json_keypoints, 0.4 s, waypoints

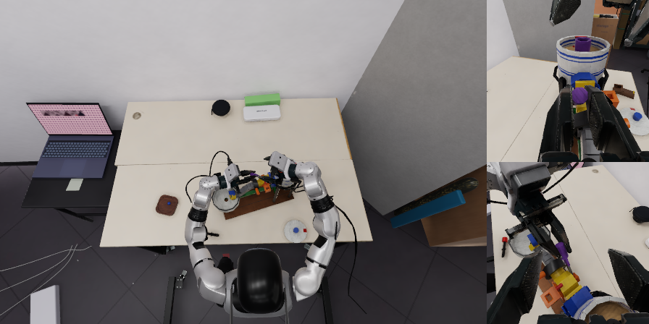R 380 -32 319, 34 79 -51, 94 -34 9, 69. L 379 5 266, 28 -95 -13, -96 -29 0, 13. Camera 20 39 1116, 44 0 -90, -2 -100 -1
{"right": {"points": [340.2, -127.7, 379.4, 338.8, -17.3, 314.7, 422.0, -47.5, 322.5]}, "left": {"points": [345.3, 119.2, 281.5, 363.3, 0.5, 265.9, 395.2, 10.0, 265.7]}}

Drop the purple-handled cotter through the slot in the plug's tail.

{"right": {"points": [340.2, -127.7, 379.4, 338.2, -17.1, 314.6, 422.7, -47.7, 322.6]}, "left": {"points": [346.5, 117.1, 279.3, 369.8, -0.1, 264.2, 389.5, 5.7, 264.2]}}
